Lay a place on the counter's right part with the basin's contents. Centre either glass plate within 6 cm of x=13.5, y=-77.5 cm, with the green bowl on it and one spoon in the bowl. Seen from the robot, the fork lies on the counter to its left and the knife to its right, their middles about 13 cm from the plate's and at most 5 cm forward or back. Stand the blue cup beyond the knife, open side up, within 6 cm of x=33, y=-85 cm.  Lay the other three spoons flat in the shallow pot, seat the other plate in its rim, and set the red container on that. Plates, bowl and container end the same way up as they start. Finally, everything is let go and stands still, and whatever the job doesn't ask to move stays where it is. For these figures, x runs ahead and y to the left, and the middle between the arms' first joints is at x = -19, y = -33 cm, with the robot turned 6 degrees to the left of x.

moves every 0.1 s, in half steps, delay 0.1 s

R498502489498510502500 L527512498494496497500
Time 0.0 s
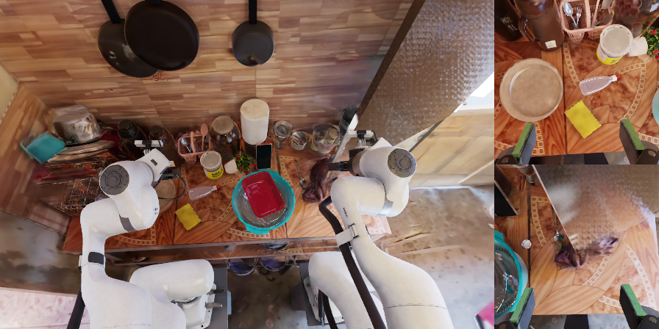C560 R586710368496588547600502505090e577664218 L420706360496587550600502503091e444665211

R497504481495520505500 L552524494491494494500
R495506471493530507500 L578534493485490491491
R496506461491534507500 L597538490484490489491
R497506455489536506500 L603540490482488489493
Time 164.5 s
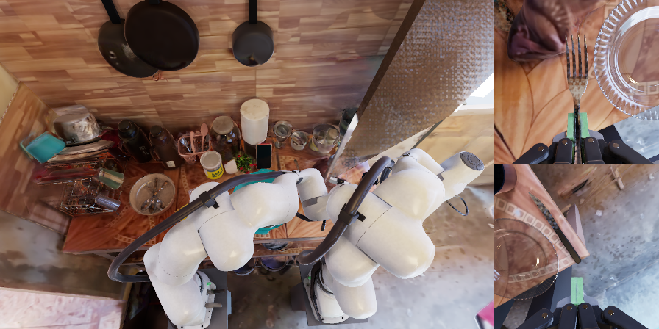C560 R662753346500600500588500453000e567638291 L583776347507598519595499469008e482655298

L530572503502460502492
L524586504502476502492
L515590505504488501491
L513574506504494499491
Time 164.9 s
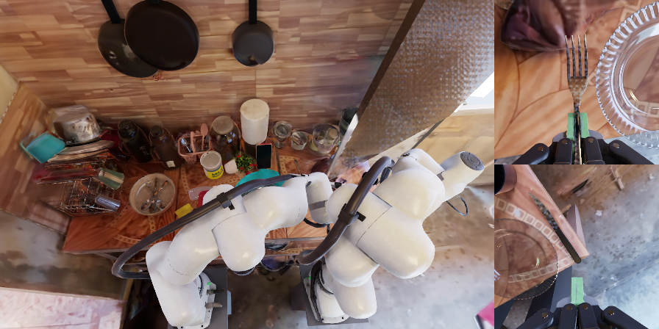C560 R662753346500600500588500453000e567638291 L586785347501598519599501489008e489661299

L515560507
L515548505
L515538505
L516532503
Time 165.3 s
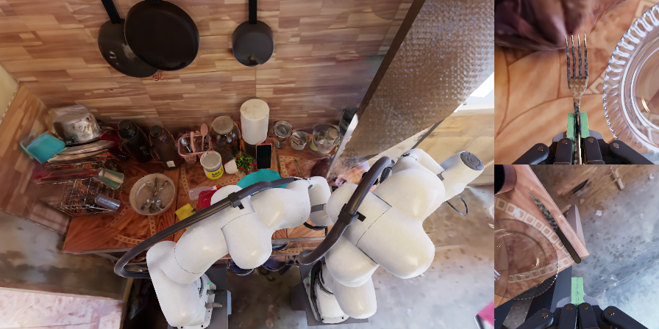C560 R662753346500600500588500453000e567638291 L586795347500598519600502491008e493666301

L514526502
L514524502
L512524502
L512524502
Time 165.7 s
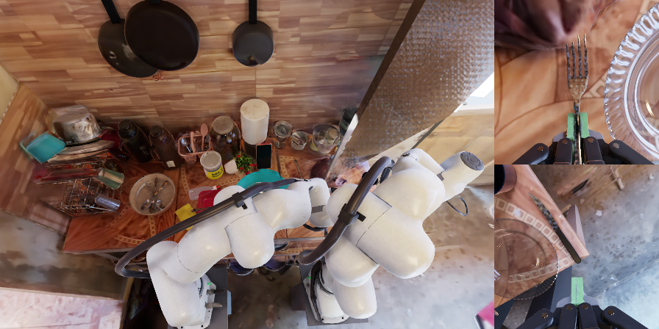C560 R662753346500600500588500453000e567638291 L586798347500598519600502491008e495668301

L512524504
L512520504
L512514504
L510512504
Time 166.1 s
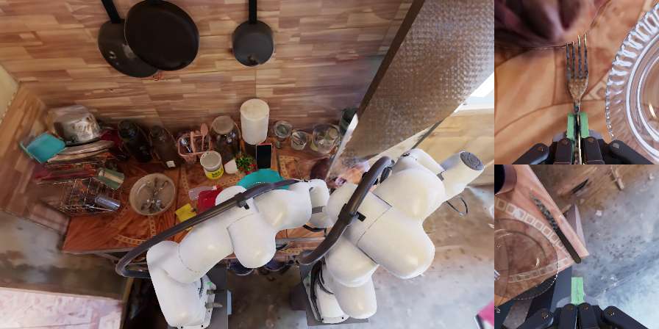C560 R662753346500600500588500453000e567638291 L587800347500598519600501491008e496669301

L510512502
L510512502
L508510501
L504508499
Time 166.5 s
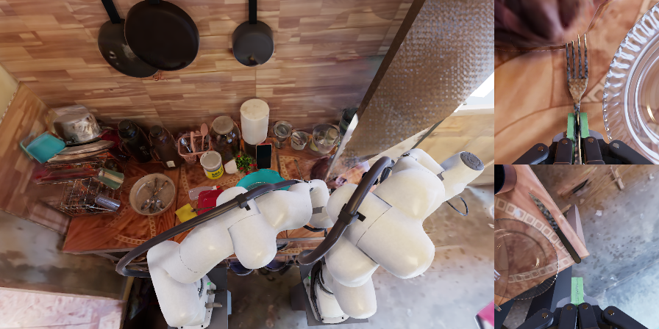C560 R662753346500600500588500453000e567638291 L587801348501598521600501491008e496669301

L502506498
hold
hold
hold
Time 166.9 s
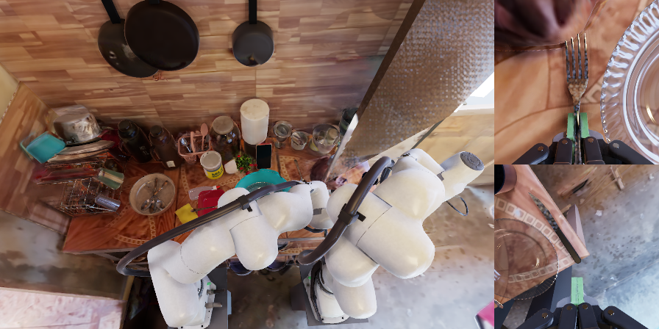C560 R662753346500600500588500453000e567638291 L588802347502598521600500490008e497670300

hold
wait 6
L498498500500498502514
L498498500500498502507
L498498500500500502507
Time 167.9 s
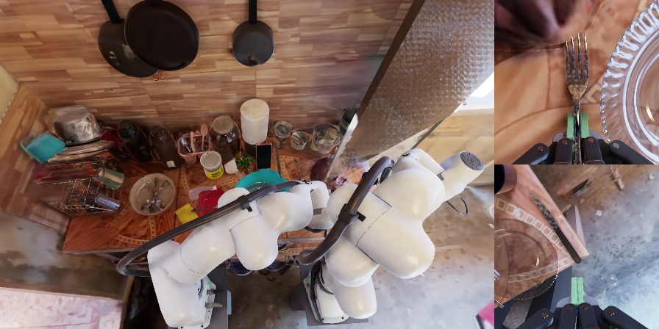C560 R662753346500600500588500453000e567638291 L588802347502598521600500490013e497670300

hold
hold
hold
hold
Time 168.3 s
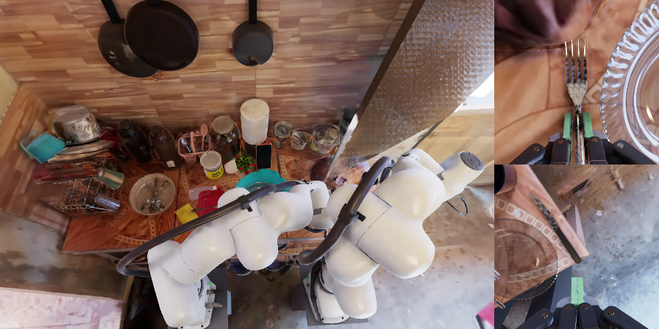C560 R662753346500600500588500453000e567638291 L588802347502598521600500491015e497670300

hold
hold
hold
hold
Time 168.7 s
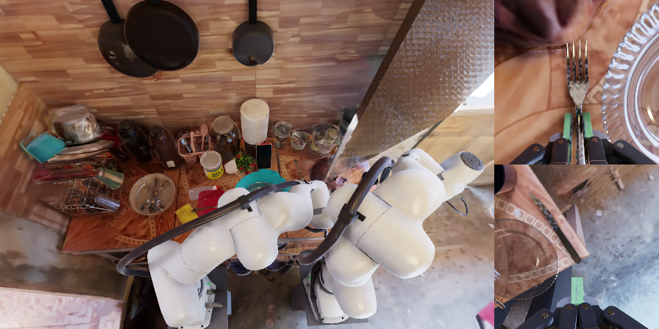C560 R662753346500600500588500453000e567638291 L588802348501598521600501491015e497670300

L496470497
L493440495
L493440495
R480498499 L475424490496508497500
R462496496500502500500 L458418485495514495500
R444492495 L438412480493518495500
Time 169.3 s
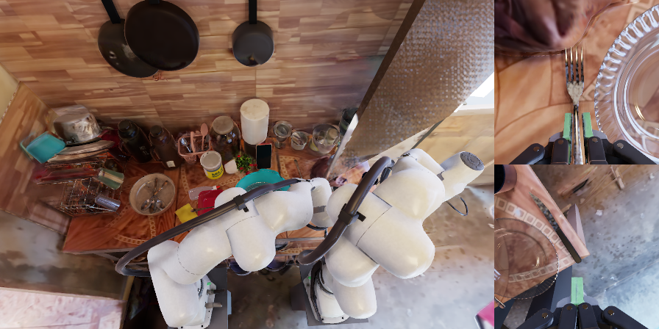C560 R661753346499600500588500453000e567638291 L589794348502597522599500490015e494666299

R446490495 L438428480492514497500
R427488490503508496500 L427430476493518495500
R409486485503510496500 L419434473493524493500
R394484481503512494500 L409434471491528490500
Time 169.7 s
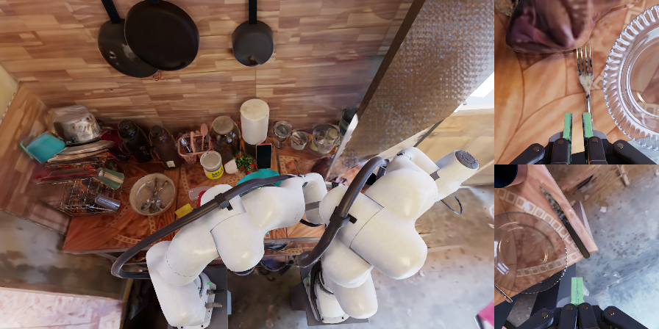C560 R655753346497600499588502453000e562639290 L583784348504598521598499483015e486658298

R410484479501512494500 L421444475493524491500
R410482477501512492500 L417442476493524491500
R407484475503512492500 L417440474494526489500
R399484475505514493500 L411436473494528487500
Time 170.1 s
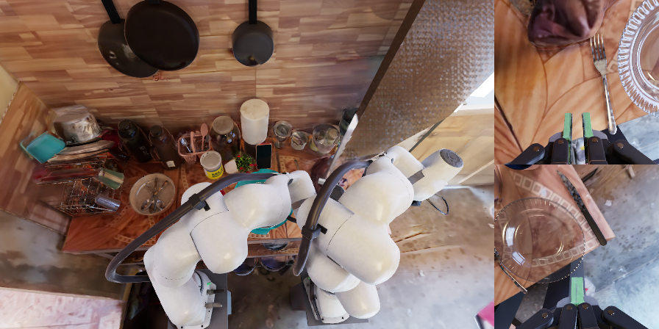C560 R643751345497600498587501450000e549642287 L573777347508598517596497472015e476651296

R416488478505512493500e396550432 L423446477496522487500
R414486478505512493500e397556424 L416446482496520487500
R410486477507512495500 L412446484496520487500
R400488478509514495500 L405444485496520485500
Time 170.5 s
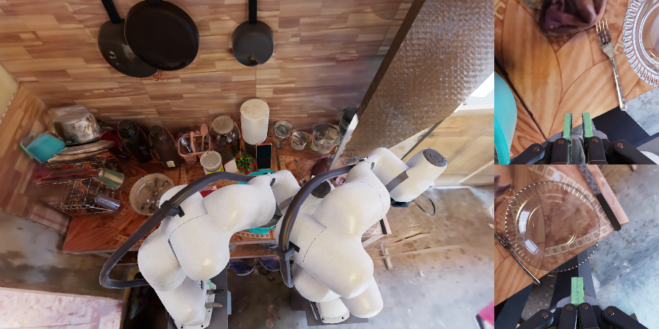C560 R630749344498600496585500448000e537648280 L564769345513598511592492462015e466644291

R420490481509512495500 L419454489498516486500
R418490481509512493500 L412456492498512486505
R414490480509512495500 L408460495499510484505
R404490482509512495500 L399460498497510481500
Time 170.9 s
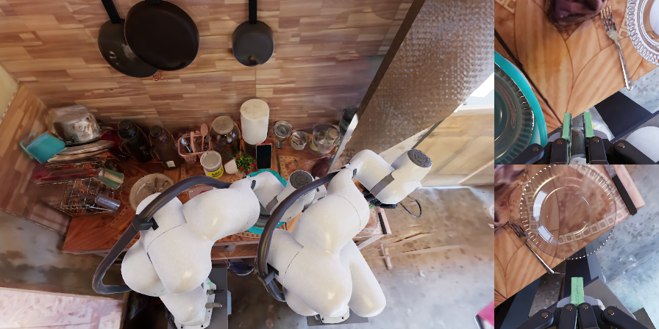C560 R618747342498600496583499445000e527655272 L554763344519598506589486456018e457640285

R421492485509510495500 L411468500500508486500
R419492487509508495500 L406472505501502484500
R417494488509506495500 L401474508499500484500
R406494491509504495500 L393476511497498481500
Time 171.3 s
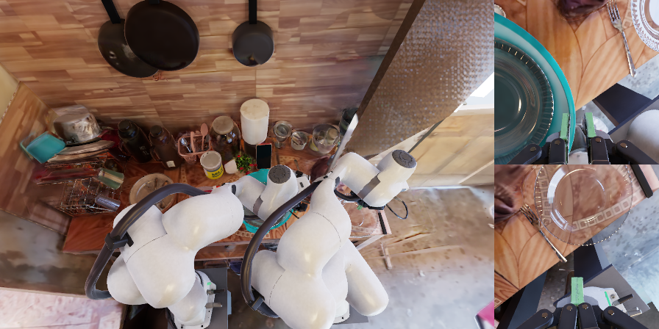C560 R606745340498600496582499443000e520663262 L543759345525597503586479454020e448638278

R424496494509504495500 L407480509498496486500
R422496495509500495500 L405484509496494485500
R419498497511496496500 L404488507495492483500
R409498501511494498500 L395490509491490480500
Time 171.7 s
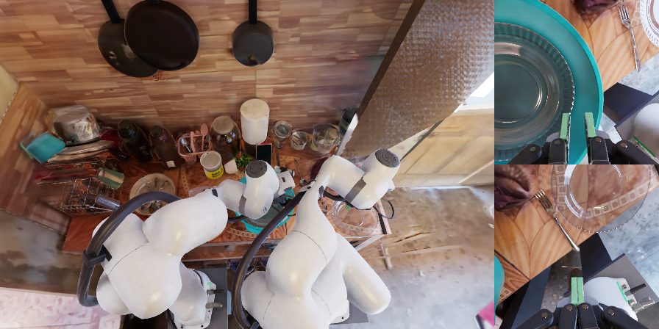C560 R594743340499600496583499444000e517672251 L531757348532595501586472457020e441637273

R427500502511494498500 L410492508494490485500
R424498504509490497500 L408490507493490483500
R421498509509486497500 L408490507493488483500
R411496514508482499500 L399492510491486480500
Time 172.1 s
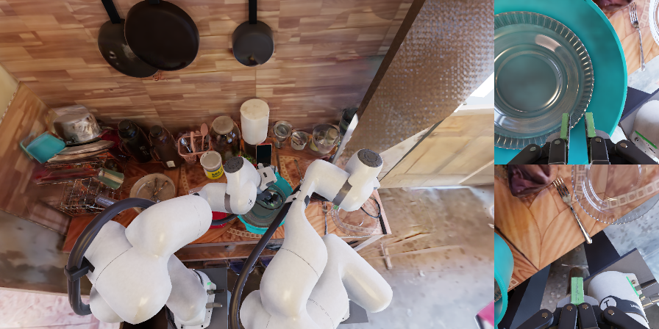C560 R582742340500600496586498449000e517678242 L519757351538592498586464463020e435637270

R425494514508486499500 L414492506495488483500
R420494517508482499500 L414492504495488481500
R415496523508478499500 L414492504493488481500
R405498525506474499500 L405494509491488478500
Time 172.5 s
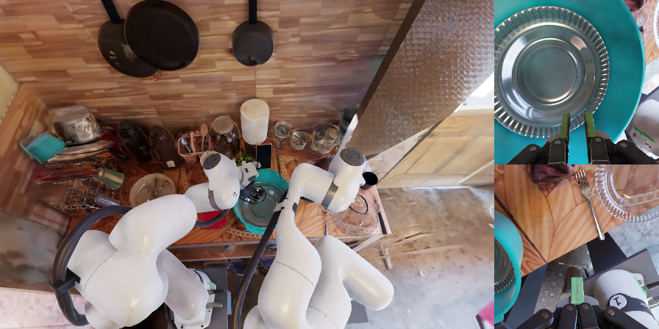C560 R571741342501600497591498458000e520681236 L507756354545589497585456470020e430637267

R421498522506478499500 L420494505493490483500
R423510524505478495500 L420494507495488481500
R422522528503478492500e504510488 L420492507493488481500
R417532535502476490500 L409494509493486479500
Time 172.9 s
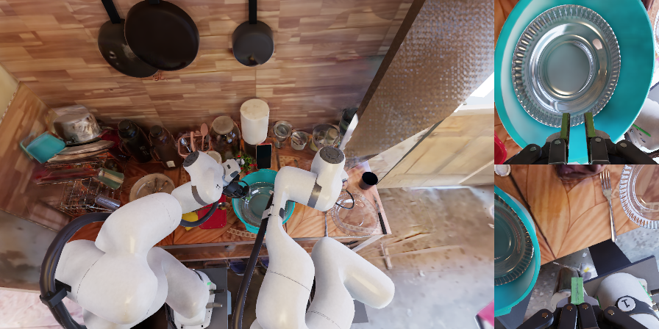C560 R559742344504600497595495471000e522682232 L495756357551586495583449478020e426638265

R434528534504480490500 L424494506495488481500
R443542539504482487500 L424494508495486481505
R450556545505482485500 L424492508493486481505
R450572548503482480500 L415492512491486478500
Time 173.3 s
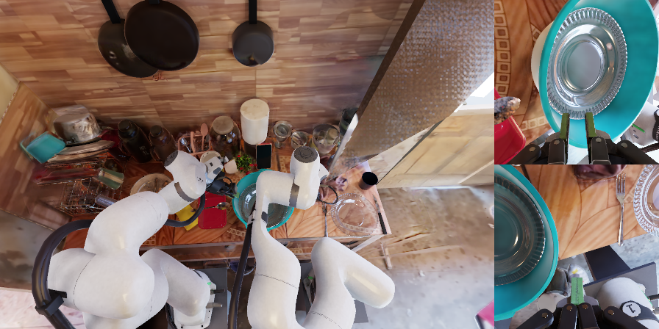C560 R550747347512599496597487481000e520684232 L482756359558582495580442485023e424638264

R459558542503486484500 L431492513495488481500
R465562543503490482500 L441494517496490485500
R472562546505494483500 L453498515498492489500
R476564549505496483500 L459500514498494489500
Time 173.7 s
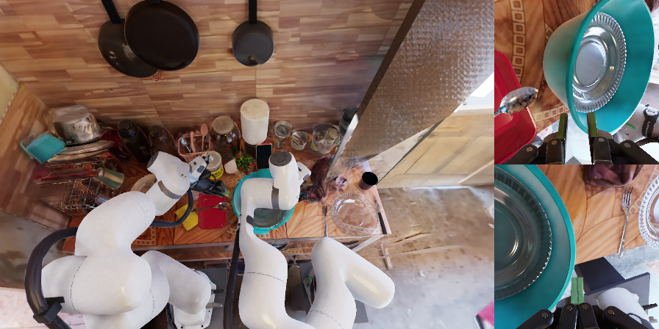C560 R544756350525597495596475491000e518685234 L472755360564576496576436492025e422639264

R480560545507496485500 L462504512497494491500
R483546540508498489500 L468504511497496493500
R486536536508498491500 L478504509499496494500
R486530534509500495500 L487504508
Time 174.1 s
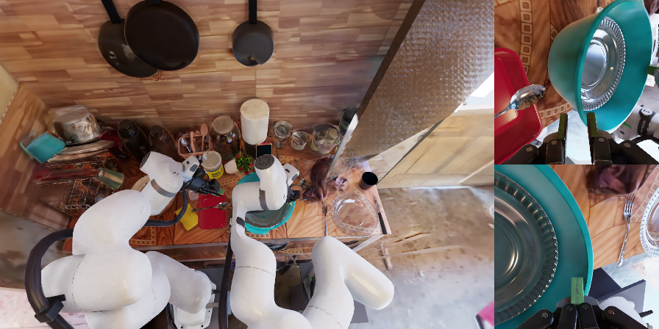C560 R542765353535594494594465495000e515687238 L467754361567574496574433496025e422639265

R489526533509500495500 L491504507
R489522531509500497500 L493504505
R491520529511500498500e494494513 L495504505
R491520529511500498500 L495504503
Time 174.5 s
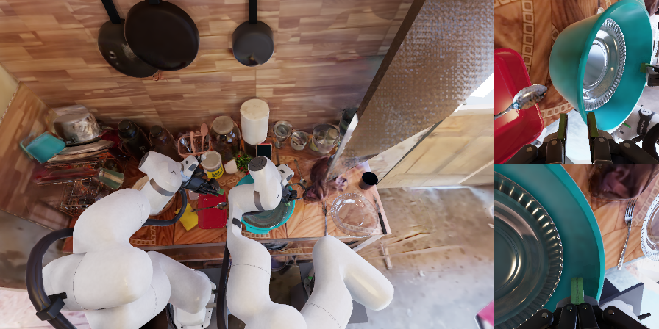C560 R541769354539592494592461497000e513688240 L467754362567574496574433496025e423638266

R492520527511502498500 L495504503
R494516525508502499500 L496502501
R496510526508502501500
R498506524510502502500
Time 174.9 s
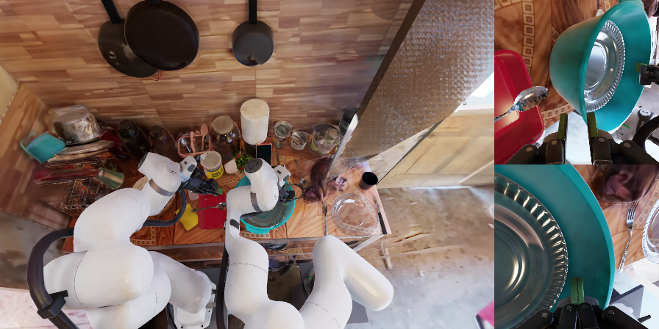C560 R540771355542591494591458498000e512689241 L466755362568573497573432496025e423638266

R498502524510502504500
R498502522510502504500
R499502520510502504500
R499502516508502503500
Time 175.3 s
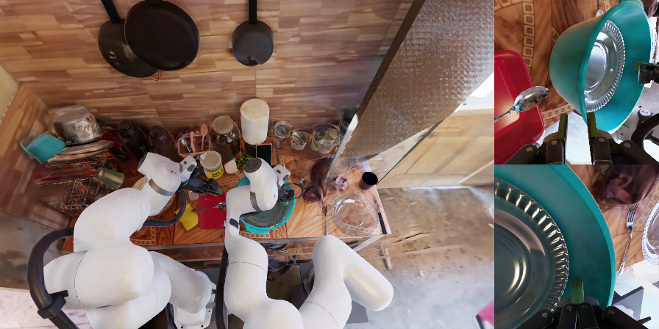C560 R540771357542591495591458497000e511689242 L466755362568573497573432496025e423638266

R499504508506502503500
R499504504
hold
R504502499
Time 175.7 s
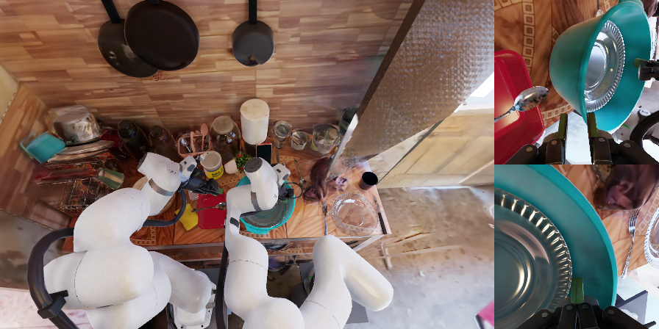C560 R539772359541591498591459495000e512688242 L466755362568573497573432496025e423638266

R505500497
R505500497
hold
hold
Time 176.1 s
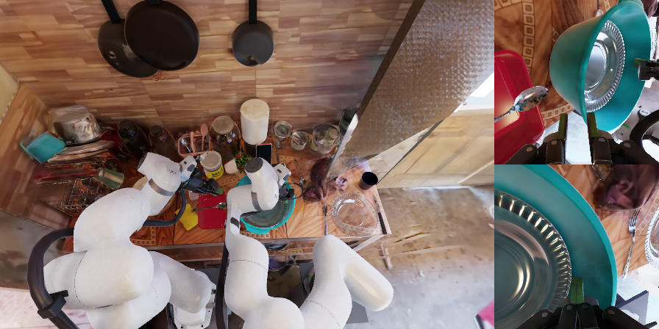C560 R540772358541591497591459495000e512688242 L466755362568573497573432496025e423638266

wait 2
R502508498499498492500
R506518499499498484500
R510526500498500473500
R512528502499500467500
R515524509500500464500
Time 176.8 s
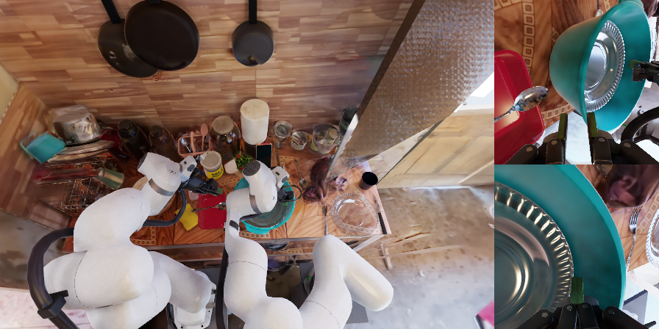C560 R540776357545589496589455496000e511689242 L466755362568573497573432496025e423638266

R518522515502500462500
R515520519503502470500
R511518520502502476500
R507514517501504484500
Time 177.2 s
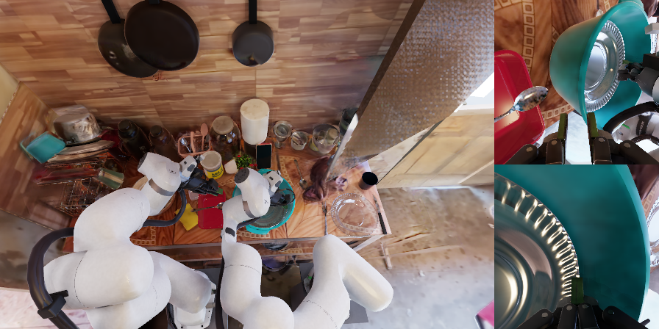C560 R540781356555583497583445497000e509694242 L466755362568573497573432496025e423638266

R502516512500506488500
R502514502500514490500
R501514494499520492500
R500512486497524493500
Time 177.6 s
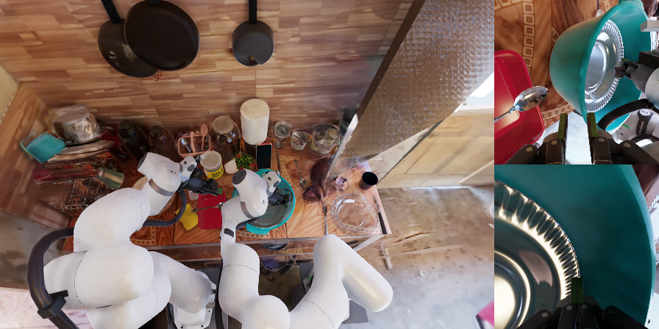C560 R540782357558582497582442494000e508697243 L466755362568573497573432496025e423638266

R499512480495526493500
R498512473493528493500
R497512469493530495500
R495512469493530495500
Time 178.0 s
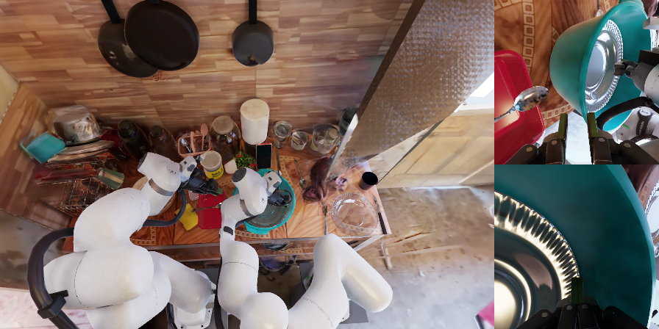C560 R540783356557582493580442486000e507697245 L466755362568573497573432496025e423638266

R495512469493530495500
R496510473491522494500
R496510477491516494500
R498510486491506494500
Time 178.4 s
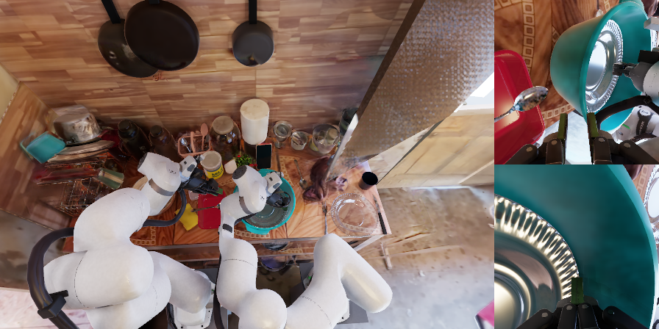C560 R540783354557581488578442478000e506697246 L466755362568573497573432496025e423638266

R501510494493498495500
R502510500493490495500
R503510505493484495500
R504510511495480495500
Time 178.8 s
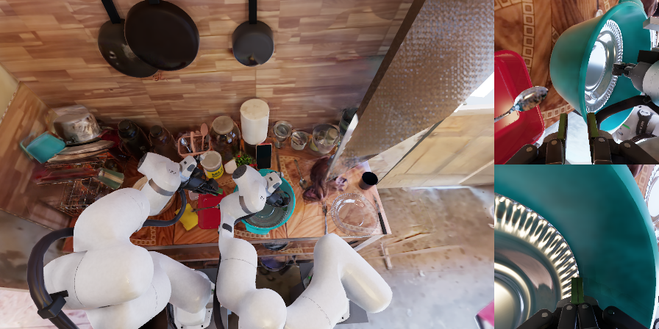C560 R540783354557581487579442479000e506697247 L466755362568573497573432496025e423638266

R506510515495478495500
R507508519497476495500
R507508519499476496500
R509506522499476496500
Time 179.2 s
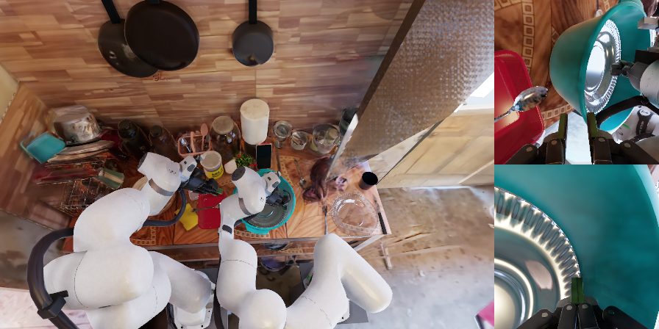C560 R540784356558581492580442488000e506697246 L466755362568573497573432496025e423638266

R509506522499476496500
R509506522499476496500
R508506524499476496500
R508506524499476496500
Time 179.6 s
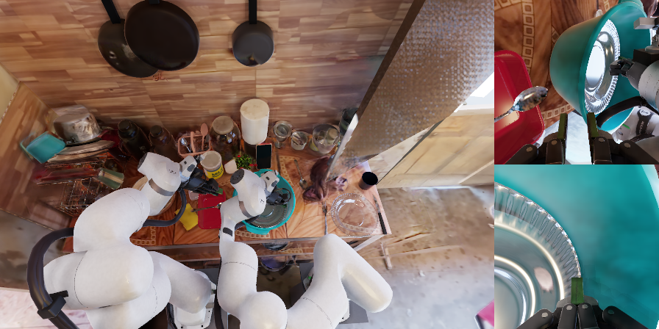C560 R540784359559581498581441497000e507698245 L466755362568573497573432496025e423638266

R508506524501476496500
R507506521501476496500
R507506521501476496500
R507506521498476498500
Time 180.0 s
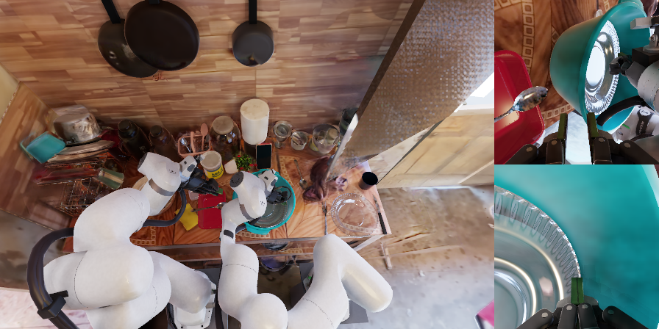C560 R539784362559581505580441506000e507698243 L466755362568573497573432496025e423638266

R507506521498476498500
R506506515498484498500
R507506509498490498500
R507506505498494498500
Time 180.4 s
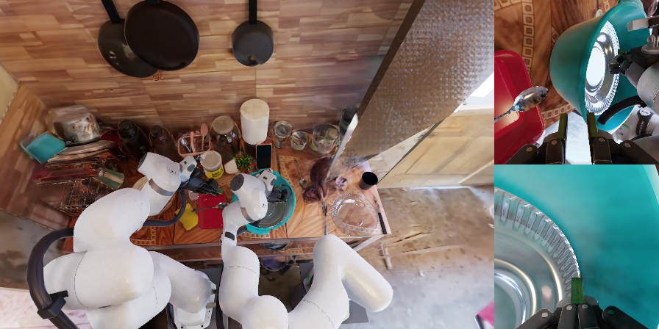C560 R539784364559580510579441513000e508698242 L466755362568573497573432496025e423638266

R508506503
R508506503
R506506503
R506506503
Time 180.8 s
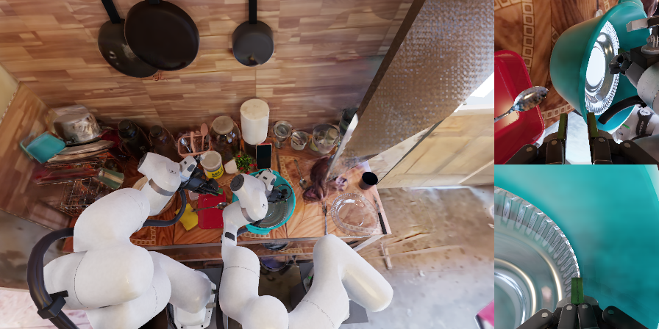C560 R539784364558580511579441515000e508698242 L466755362568573497573432496025e423638266

R506506501
R506506501
R506504501
R506504501
